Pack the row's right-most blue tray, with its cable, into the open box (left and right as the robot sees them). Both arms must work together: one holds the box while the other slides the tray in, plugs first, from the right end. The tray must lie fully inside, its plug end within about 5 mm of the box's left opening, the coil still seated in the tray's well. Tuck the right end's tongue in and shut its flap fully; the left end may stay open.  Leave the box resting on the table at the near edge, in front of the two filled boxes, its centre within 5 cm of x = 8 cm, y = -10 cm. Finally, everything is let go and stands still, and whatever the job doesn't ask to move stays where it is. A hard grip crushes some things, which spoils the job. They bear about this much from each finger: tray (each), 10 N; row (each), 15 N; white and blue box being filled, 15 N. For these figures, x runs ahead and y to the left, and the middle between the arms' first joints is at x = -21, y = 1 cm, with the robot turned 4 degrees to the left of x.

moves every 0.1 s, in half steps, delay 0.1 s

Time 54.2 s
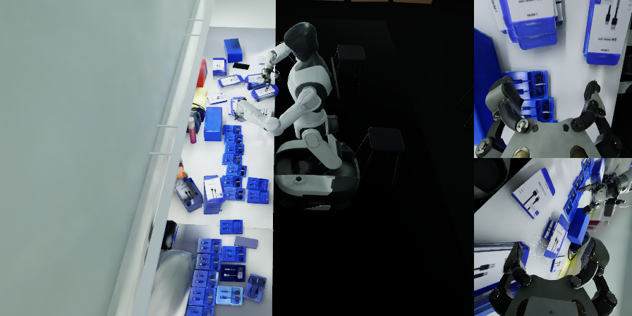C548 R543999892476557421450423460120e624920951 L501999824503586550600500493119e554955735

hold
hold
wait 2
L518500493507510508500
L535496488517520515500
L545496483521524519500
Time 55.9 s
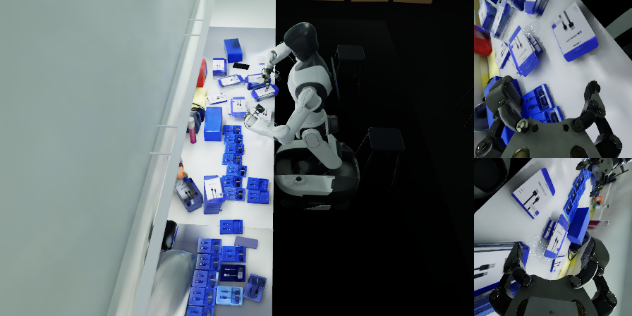C548 R543999892476557421450423460120e624920951 L522999816506559581576549458119e569949710

L543500487519524517500
R507518481499492510500 L534504498520520523500
R511538463495482520500 L524510504518514527500
R519552451491478521500 L523512512518512529500
R517552453491478519500 L521514515520510529500
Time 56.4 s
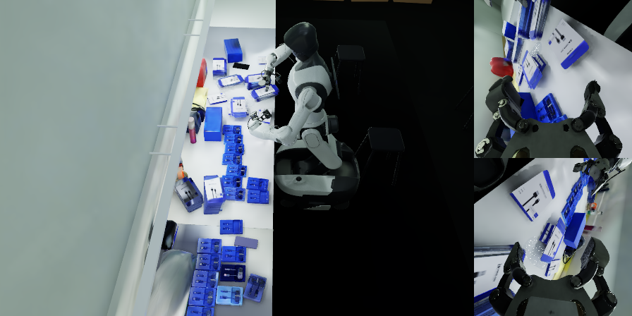C548 R544999888476553418462418458120e622924951 L531999816510546588554572456119e572949707

R517552455491478519500 L523514516520512529500
R515552453491478521500 L523516516518512529500
R515552453491478521500 L521514519518512529500
R515550453491478521500 L521514519520512529500
R509554455495488512500 L521514519520512529500
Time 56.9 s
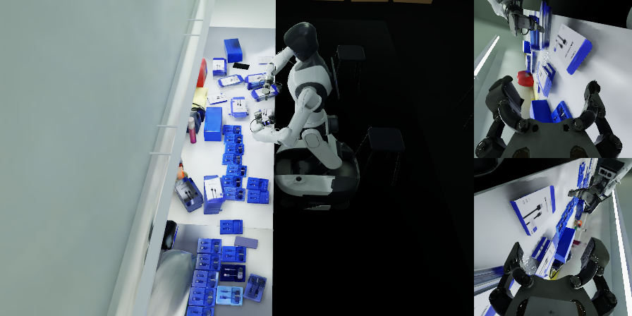C548 R548999876484543411488410459120e613935950 L536999820509532594527590466119e574954709

R501556458 L521516517518510527500
R499546452 L519514517518510527500
R496538448 L519514519520512529500
R498522466 L514530527513508519500
R501508488 L510544533504502506500
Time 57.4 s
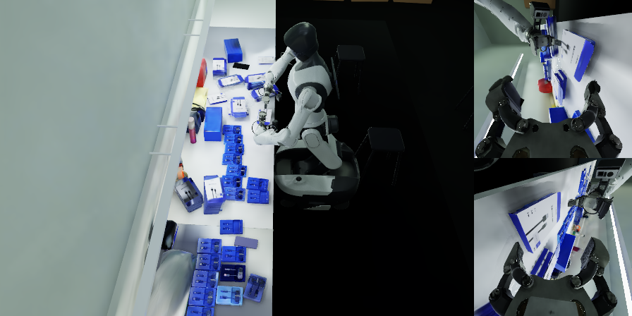C548 R547999866486541410493409460120e607945946 L540999825513519597500598481119e575960714

L506542532502500502500
L505528520
L504514522
L502504526
L504500526
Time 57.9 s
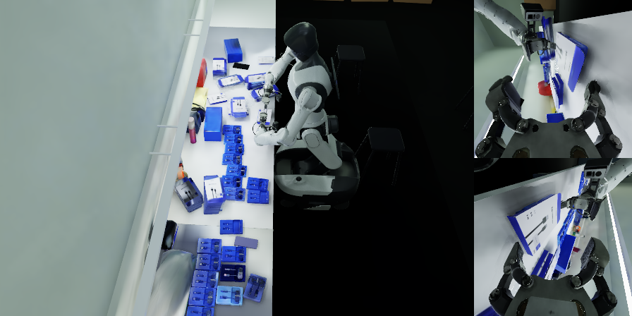C548 R547999865486541410492409460120e607946946 L542999831513518598498598483119e574965721

L501500514
L501500512
L501500514
L501500516
L501500516
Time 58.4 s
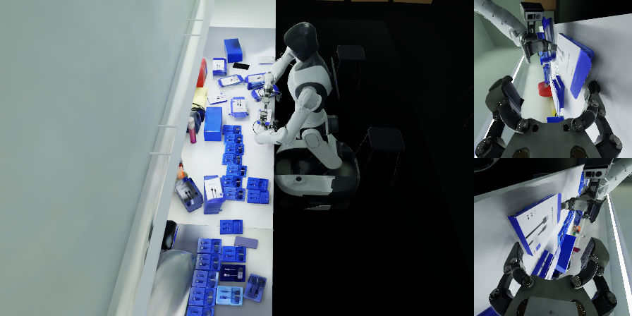C548 R547999865486541410492409460120e607946946 L543999835513518598498598483119e573967723

L501500514
L501498510
L498498506
L498498504
hold
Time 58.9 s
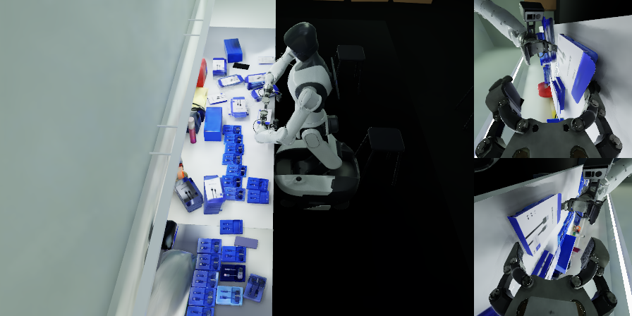C548 R547999865486541410492409460120e606946946 L543999837513518598498598483119e573967724

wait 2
R500500498 L498498504
R500500496 L499500508
R500498496 L501500510
R502498496 L501500508
L501500508
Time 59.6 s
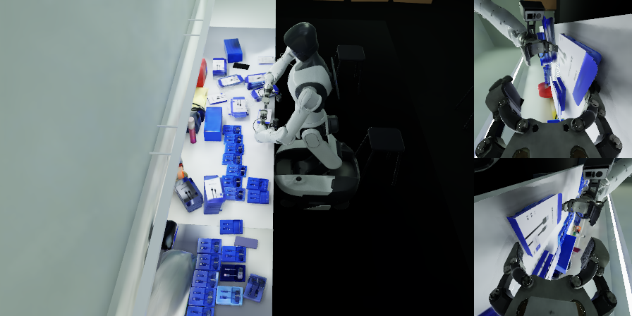C548 R547999865486541410492409460120e606946946 L543999839513517598498598483119e572968725

L501500508
L501500508
L500500506
L500500506
L500500506
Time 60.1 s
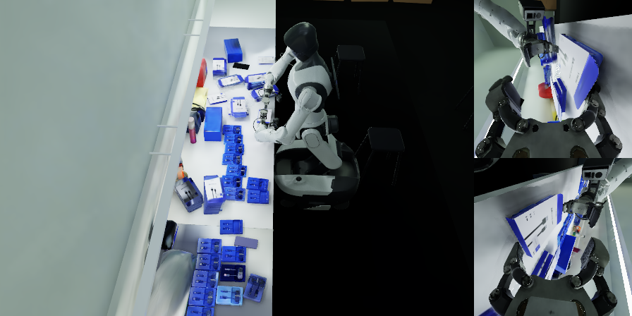C548 R547999864486541410492409460120e606946946 L543999841513517598498598483119e572968726

L500500506
L500500504
L500500504
hold
hold
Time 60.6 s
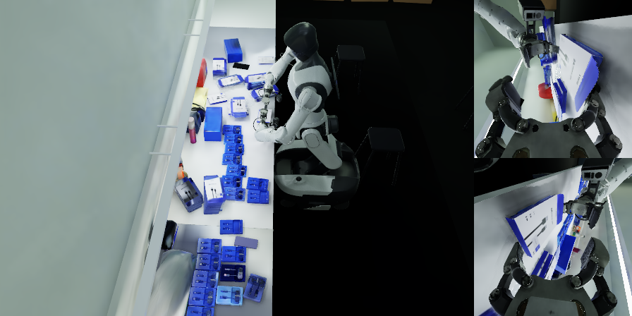C548 R547999864486541410492409460120e606946946 L543999842513517598498598483119e572968727

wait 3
L500500502500500502500
L500500504
L502498504
hold
hold
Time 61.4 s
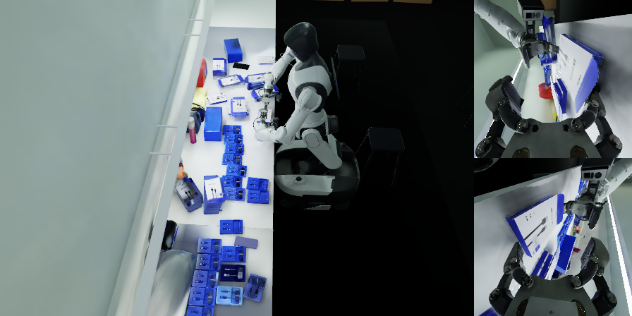C548 R547999864486541410492409460120e607945946 L543999842513518598497598483119e572968727

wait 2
R501492520 L496500478
R505482538500498500500 L495500456
R503462548 L492500444
R499446548 L492498446
R498460530 L494498466
R500458530 L494480466
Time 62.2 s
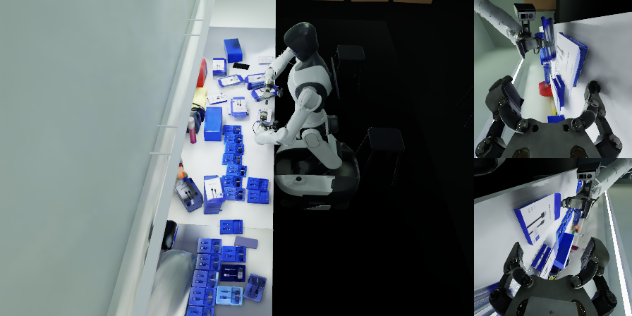C548 R549999873487541410492409460120e611939948 L542999832513518598497598483119e573965721

R505444536 L495460456
R496458530 L491462459
R495484510 L494472474
R498496498 L497478484
R498498498 L497484486
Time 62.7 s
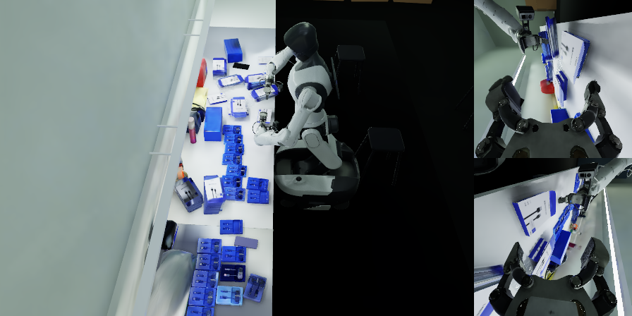C548 R550999879487541410492409460120e614934950 L541999825513517598497598483119e575961714

R498498498 L497486488
R498496498 L497488488
L497488488
L497488488
L497490492
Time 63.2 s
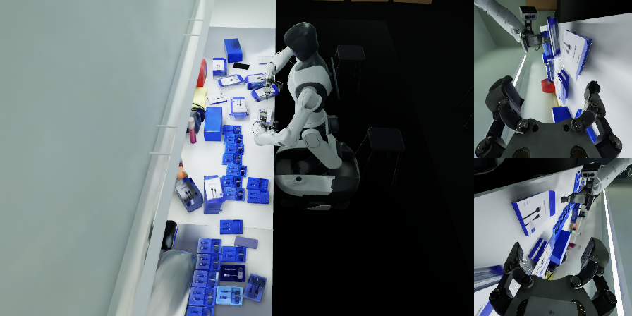C548 R550999879487541410492409460120e614933950 L541999822513517598497598483119e575958712

L498494496
hold
hold
hold
hold
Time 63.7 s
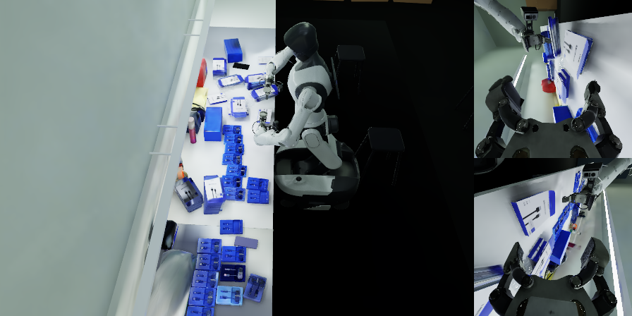C548 R550999879487541410493409460120e614933950 L541999821513517598497598483119e576958711

hold
hold
hold
hold
hold
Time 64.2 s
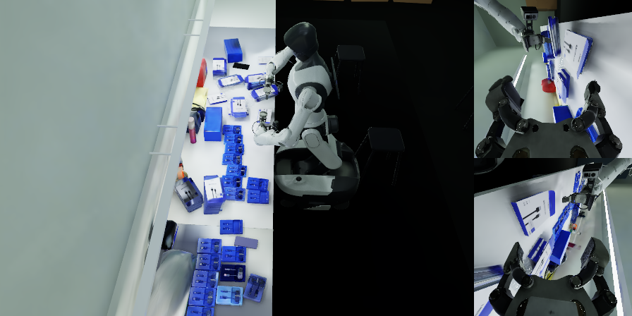C548 R550999878487541410493409460120e614933950 L541999821513517598497598483119e576958711

hold
hold
hold
hold
hold
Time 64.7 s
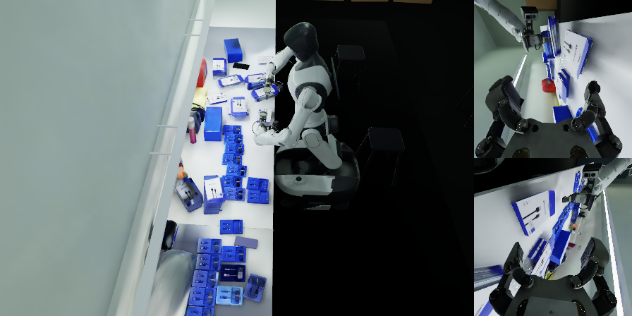C548 R550999878487541410493409460120e614933950 L541999821513517598497598483119e576958711

done
